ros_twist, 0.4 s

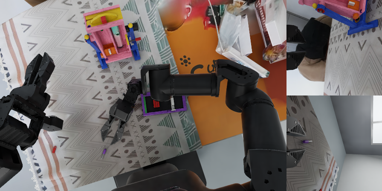R 138 127 42, -68 64 -35, 68 73 0, 29. L 465 196 230, 80 -23 -55, 13 97 -22, 18. Camera 271 -55 808, -1 -1 -100, -31 -95 1

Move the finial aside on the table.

right_twist: {linear: {x: -0.019, y: 0.015, z: -0.004}, angular: {x: 0.00, y: 0.01, z: 0.05}}
right_gripper: {position: 0.030}
left_twist: {linear: {x: 0.000, y: 0.000, z: 0.000}, angular: {x: 0.00, y: 0.00, z: 0.00}}
left_gripper: {position: 0.019}
